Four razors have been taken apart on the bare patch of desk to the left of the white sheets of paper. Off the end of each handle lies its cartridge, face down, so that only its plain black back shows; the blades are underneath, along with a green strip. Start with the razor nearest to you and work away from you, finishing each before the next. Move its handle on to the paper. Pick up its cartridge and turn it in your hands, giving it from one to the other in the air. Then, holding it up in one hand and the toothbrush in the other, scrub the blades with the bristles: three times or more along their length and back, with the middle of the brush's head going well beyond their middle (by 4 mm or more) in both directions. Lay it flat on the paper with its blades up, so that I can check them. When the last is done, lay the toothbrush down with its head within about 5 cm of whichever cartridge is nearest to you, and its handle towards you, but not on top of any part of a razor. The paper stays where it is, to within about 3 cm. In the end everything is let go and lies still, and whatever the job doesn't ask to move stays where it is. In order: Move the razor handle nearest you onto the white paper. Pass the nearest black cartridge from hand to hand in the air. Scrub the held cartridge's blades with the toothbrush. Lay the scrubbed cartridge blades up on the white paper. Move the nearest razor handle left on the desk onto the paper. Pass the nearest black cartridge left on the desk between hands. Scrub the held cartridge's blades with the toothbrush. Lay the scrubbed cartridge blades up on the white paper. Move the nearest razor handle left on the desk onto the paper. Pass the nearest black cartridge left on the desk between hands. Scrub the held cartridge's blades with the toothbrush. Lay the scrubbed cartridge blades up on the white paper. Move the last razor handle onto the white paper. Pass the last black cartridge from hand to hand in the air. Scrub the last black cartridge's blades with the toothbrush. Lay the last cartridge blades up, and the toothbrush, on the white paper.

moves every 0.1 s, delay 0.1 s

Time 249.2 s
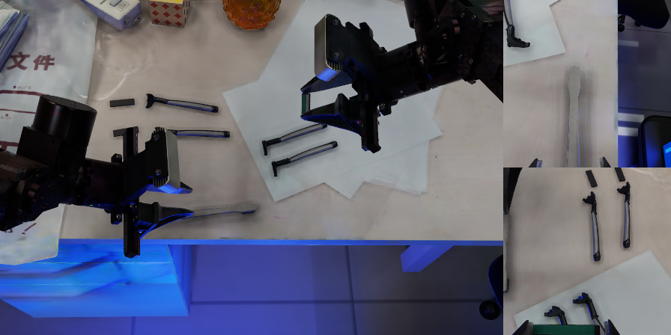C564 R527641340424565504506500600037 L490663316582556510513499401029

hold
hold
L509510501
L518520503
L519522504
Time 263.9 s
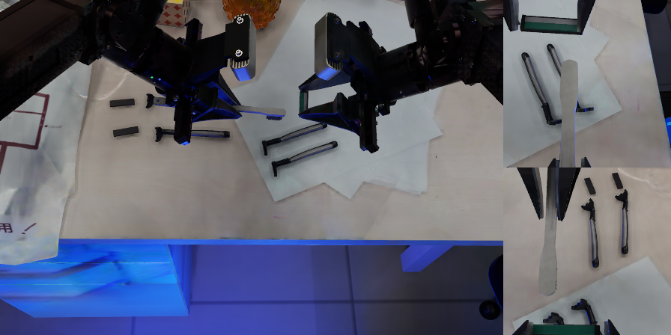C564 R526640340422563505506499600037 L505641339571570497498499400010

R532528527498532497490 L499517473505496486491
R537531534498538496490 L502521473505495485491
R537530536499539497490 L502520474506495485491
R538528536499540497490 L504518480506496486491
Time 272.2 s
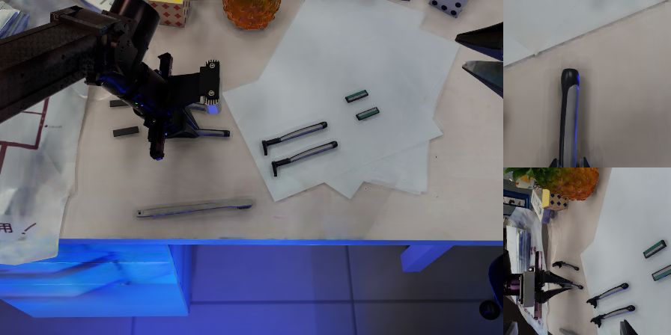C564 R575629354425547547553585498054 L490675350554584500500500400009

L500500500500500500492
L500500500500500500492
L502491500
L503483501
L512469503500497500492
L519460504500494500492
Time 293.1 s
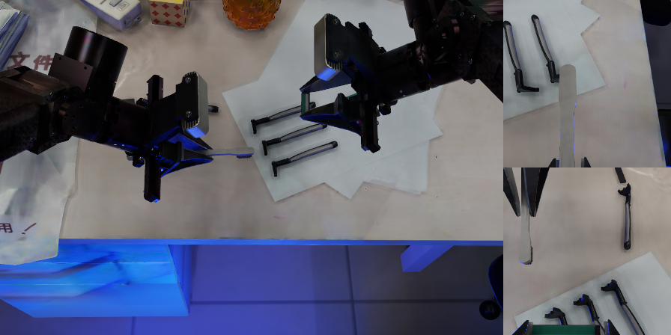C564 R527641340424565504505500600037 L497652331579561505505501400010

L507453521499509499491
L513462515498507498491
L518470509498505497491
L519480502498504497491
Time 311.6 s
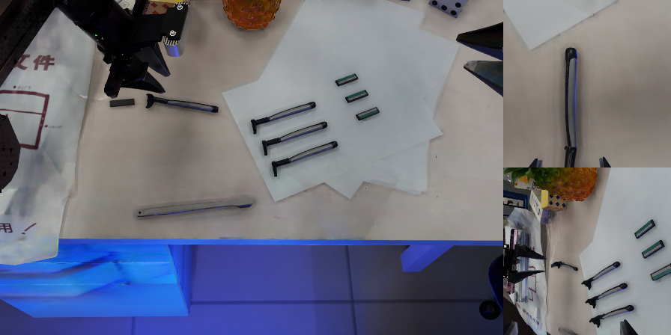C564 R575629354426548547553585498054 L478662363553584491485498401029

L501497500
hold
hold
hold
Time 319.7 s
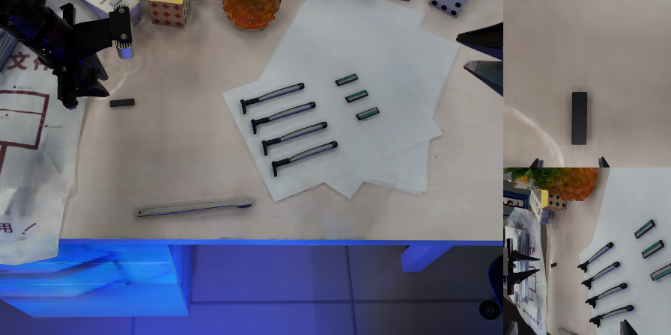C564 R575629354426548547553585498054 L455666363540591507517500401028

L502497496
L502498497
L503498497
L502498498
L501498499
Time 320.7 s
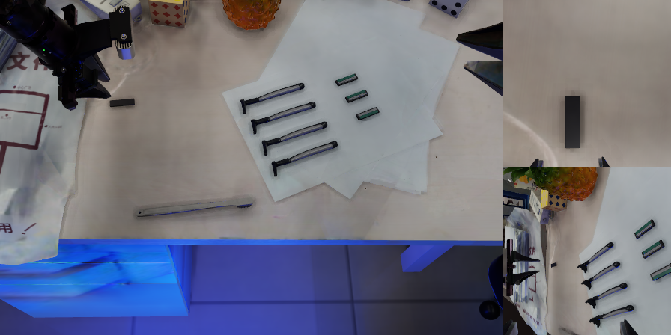C564 R575629354426548547553585498054 L456665363542591506515499401028

L511523503
L510524502
L505519502
L502515502
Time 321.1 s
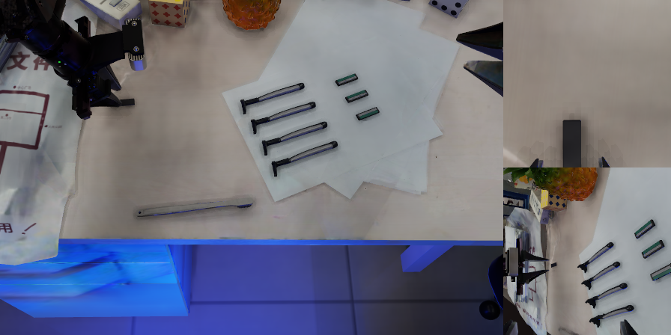C564 R575629354426548547553585498054 L459672363542591505515499401028

L501510501
L501508500
L501505500
L501504500
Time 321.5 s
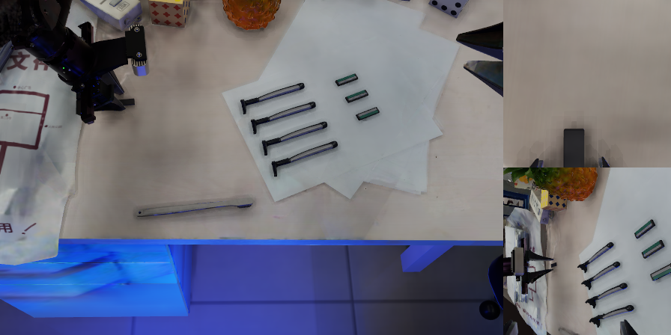C564 R575629354426548547553585498054 L460675363542590506515499401028

L500504500
L500503500
L500503500
L500503500
L500503500
L500502499
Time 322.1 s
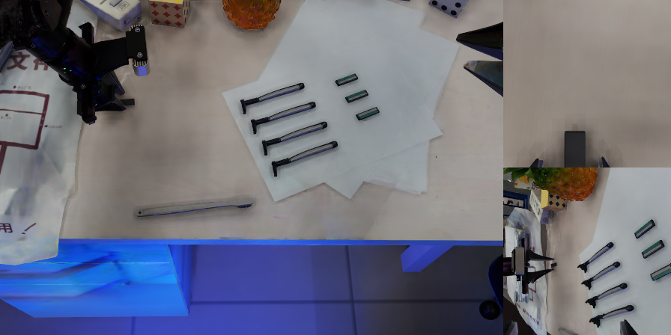C564 R575629354426548547553585498054 L460675364542590506516499401028

L499502499
L499502499
L499502499500500501472
L499502499500500501472
L498502499500500501486
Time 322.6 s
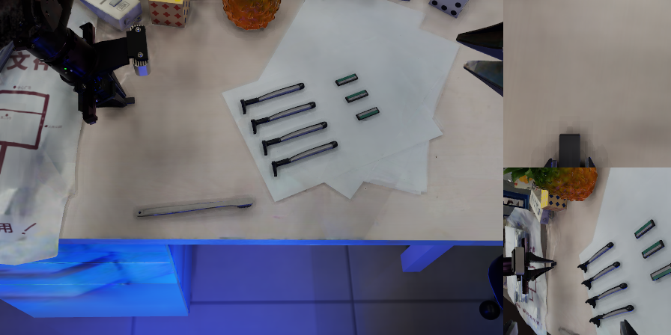C564 R575629354426548547553585498054 L460675363543590506516499401012

L498502500500500501491
L498502500500500501491
L498502500500500501491
R492498497499502504500 L499494500
R483497494498504508500 L499487499
R467492488497506516500 L508471494499499493491
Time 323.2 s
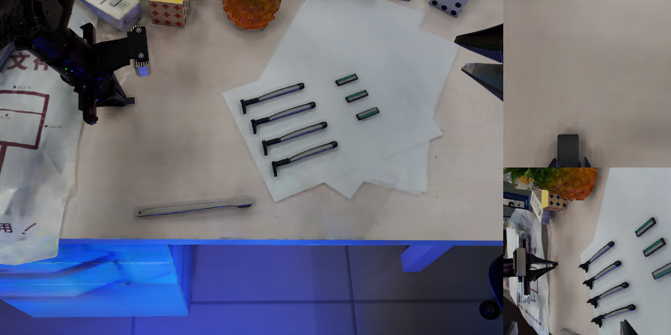C564 R574629353425547548551586496054 L460675363542591506516499401010

R456487485496508521500 L519457490500499484491
R451484485495510525500 L532446486500498475491
R452483486495511526500 L537446483499498470491
R453483487495512526500 L540446482499498468491
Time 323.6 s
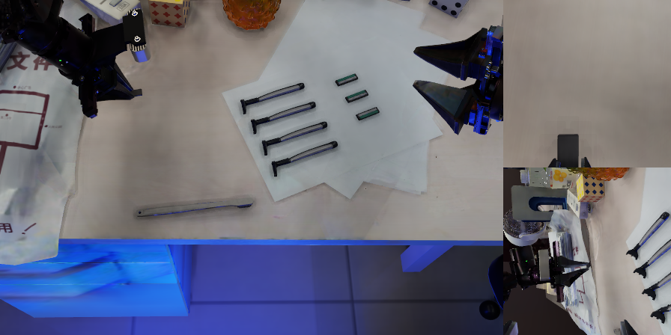C564 R557627346420530552526595486054 L467663359557582505517494402010

R454483488494514525500 L541445482500498468491
R454482488494514526500 L542443483500497468491
R455481488495515527500 L541442483500497468491
R457482488495515527500 L540442483500498467491
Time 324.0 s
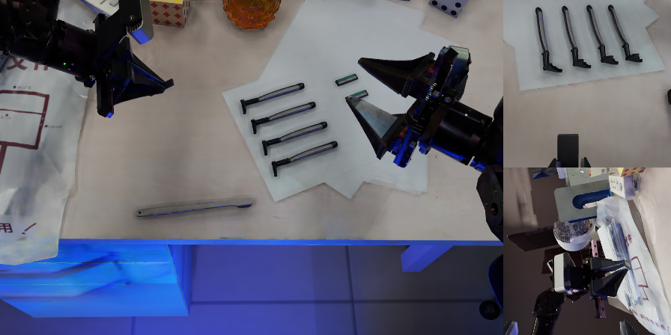C564 R539624339420513559498597476054 L479649352579561507519487403010

R459481489495515526500 L539441483500498467491
R464483495496513521500 L537440484501499468491
R468487500498511516500 L536439484501499468491
R473491507499508510500 L527448487501499474491
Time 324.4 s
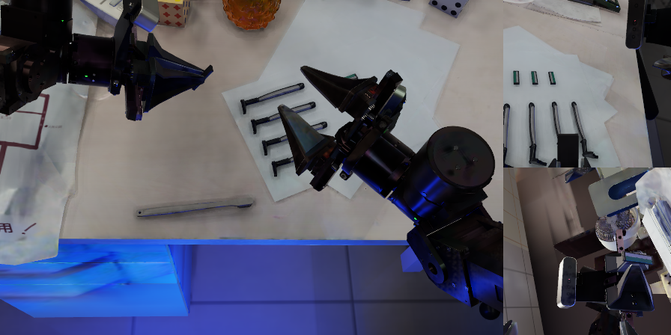C564 R518620333428495569466589471054 L496631345596524512517477404010

R476490511501506506500 L519456489502500480491
R483490511501504503500 L508471495502500489491
R489493508501503502500 L502482498502500495491
R496496505501503501500 L499490500
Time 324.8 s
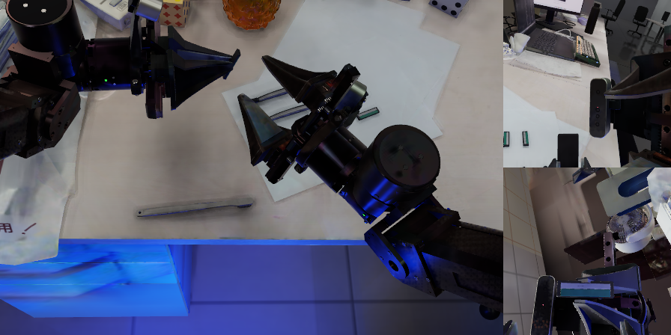C564 R508618335431492572460587471054 L503620342599504512513473405010

R500498503501503501500 L499492499
R503497503501503501500 L499492499503500499491
R503496502501503501500 L499492499504501499491
R503496502501503501500 L499493499503501499491
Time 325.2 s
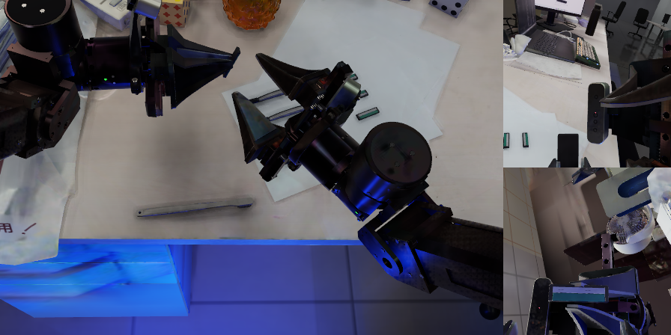C564 R507619336431492572460587471054 L503619342599503513513473405010

R503496502 L499495500
R502496501 L499496500
R501497501 L500498499
R500497500
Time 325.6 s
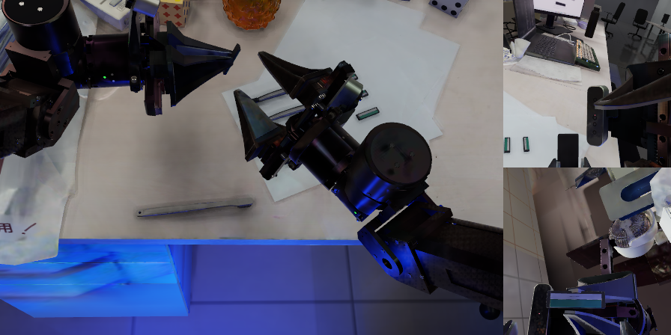C564 R507618336433492573459587472054 L503618342599502512513474404010

hold
hold
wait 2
R496502503500498501500
R491503506501497501500
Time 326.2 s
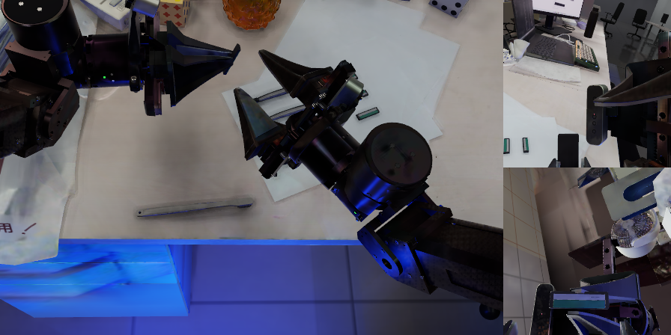C564 R507618336433491574459587473054 L503618342599502512512475404010

R489503508500496501500
R489501507500497501500
R491501506
R493502505
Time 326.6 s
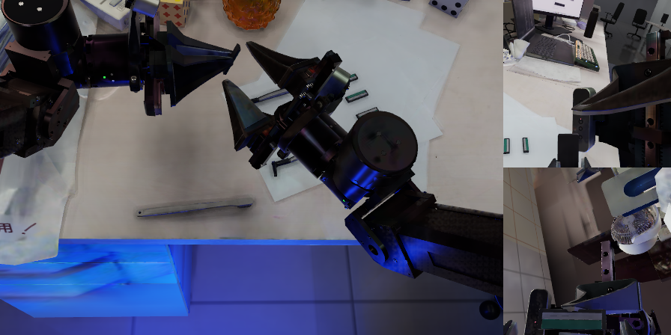C564 R504618340431490572459587473054 L503618342599502512512475404010

R495501503
R497501501
R498502500
R498503500
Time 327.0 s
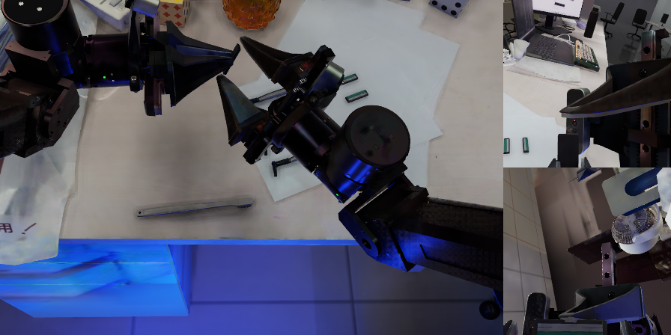C564 R502618341431489571459587473054 L503618342599502512512475404010

R499502500499499500460
R499501499500499501460
R499501500500499500460
R500500500500499500463
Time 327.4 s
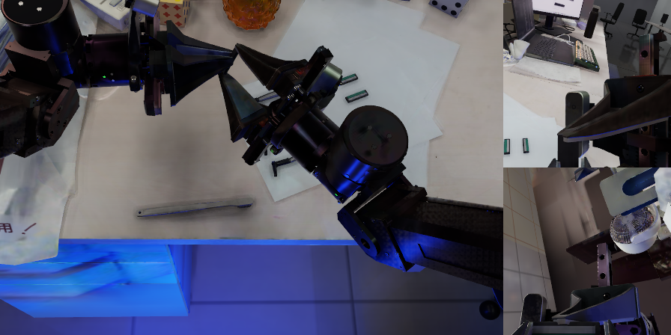C564 R502618341431490571459587472037 L503618342599502512512475404010

R500500500500500500463
R500500500500500500463
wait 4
L500500500500500500520
L500500500500499500520
L500500500500500500514
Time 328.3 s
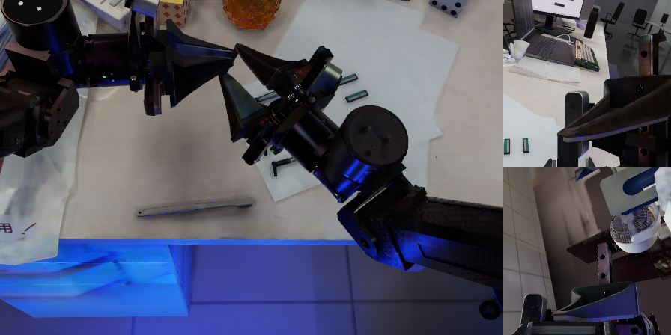C564 R502618341430490571459587472037 L503618342599502512512475404021

hold
hold
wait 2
R505502500 L495499500
R510505500 L491499500
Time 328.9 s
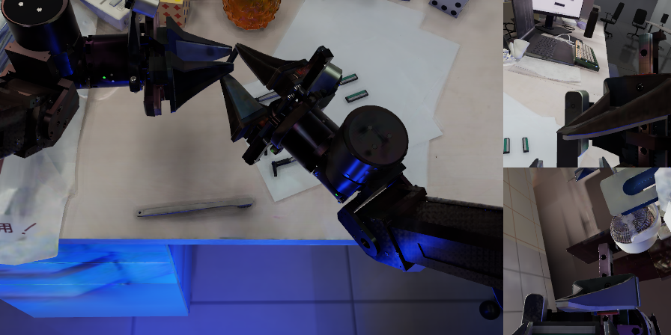C564 R502618341430490571459587472037 L503618342599502512512475404028

R516508500508495494490 L484503496500500502500
R520509501516490488490 L480508492501501504500
R519509501526485481490 L481519487503502510500
R517510499531481476490 L484528483505503515500
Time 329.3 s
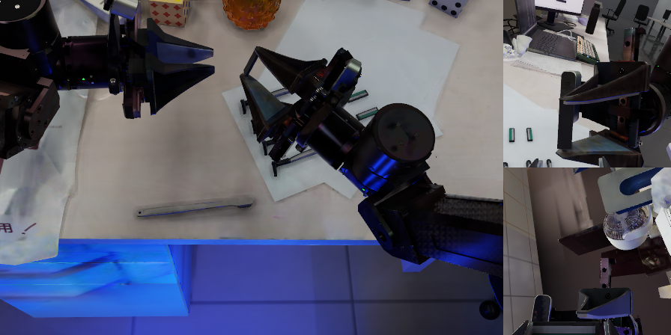C564 R509621342424488564469593480037 L496619340599505513513476404028

R516509498534479473490 L488537480505504518500
R515509497535479473490 L490539479505504518500
R515514497535479473490 L493541479506503517500
R515517497534479473490 L496542479506503516500
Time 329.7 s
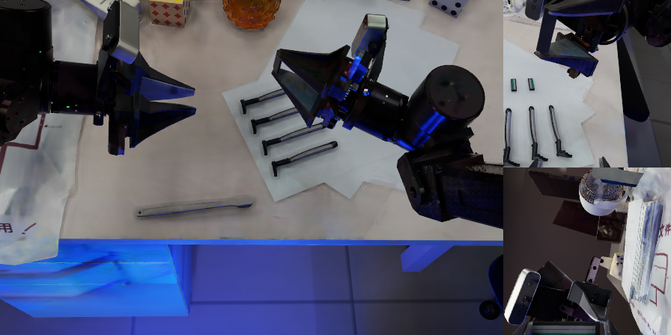C564 R517624343408494539501598518037 L492631334596525510514484402028

R512519496533480473490 L499544479505504515500
R509521494533480473490 L499543479505504515500
R508522491533480473490 L498543479505503514500
R508523489533479473490 L498543479504503514500
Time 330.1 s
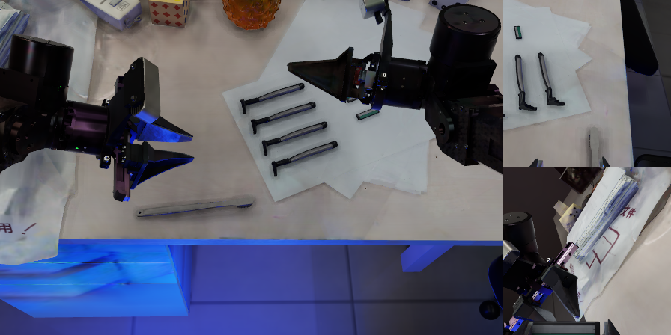C564 R521628344403515517522577560037 L491647326590543508513492401028

R508525488532478473490 L498538483504503512500
R510527488532479472490 L499534487504503510500
R510524488532479473490 L500525493503502505500
R509521490532478473490 L500516497
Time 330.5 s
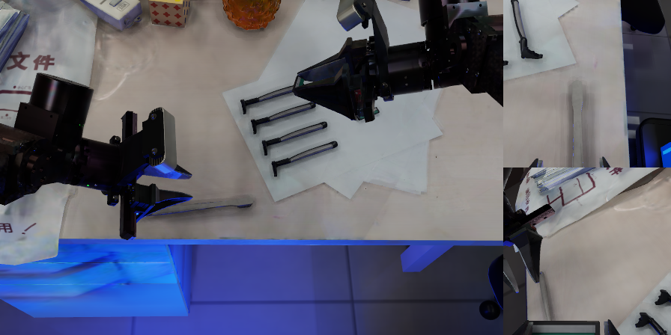C564 R524635343410544505522535591037 L490660320583555507510498401028

R507517492525482479490 L500507499
R506514493518487484490 L500504498
R503508495509493491490 L500503498
R501502495503497496490 L500503498
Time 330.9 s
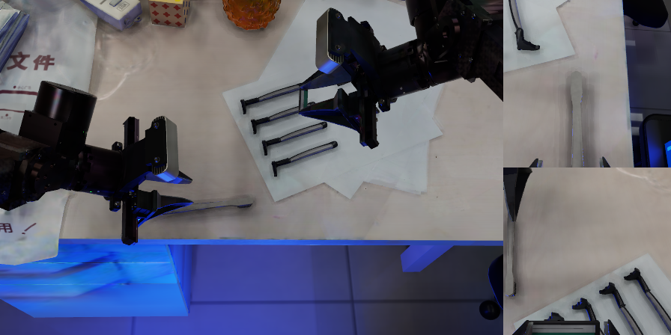C564 R527641341423563505507501600037 L490662320583555508510500400028

R500500495 L500503498
R500500495 L500503498
R500500495 L500502498
R500500495 L500501498
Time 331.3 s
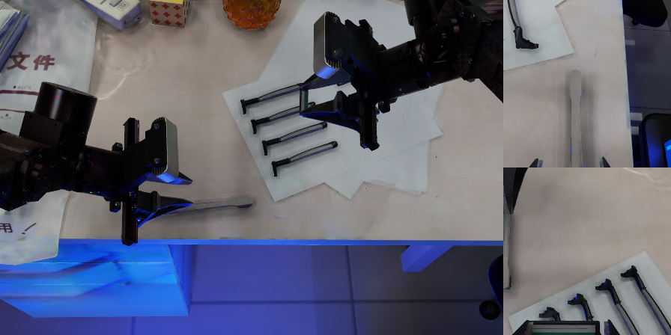C564 R527641341424565505506499600037 L490663319583556508510499400028

R500500496
R500500497
hold
hold
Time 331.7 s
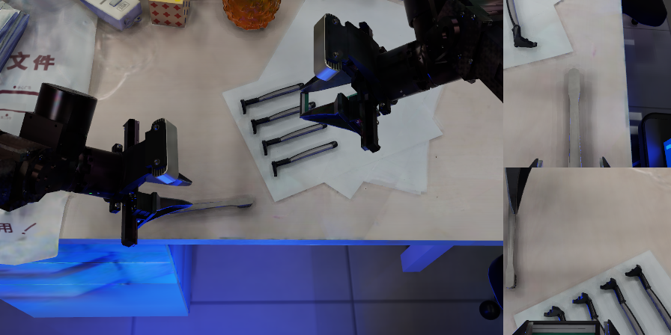C564 R527641340424565504506500600037 L490663319583556508510499400028

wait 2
L508510500500499500500
L516519501500497500500
L517523503500496501500
L514521506501496500500
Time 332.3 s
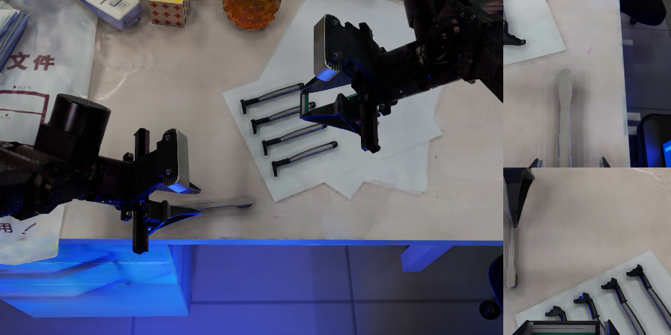C564 R527641340424565504506500600037 L494668318583556507510499400028

L509517506501497500500
L505513505
L502507505
L501505503
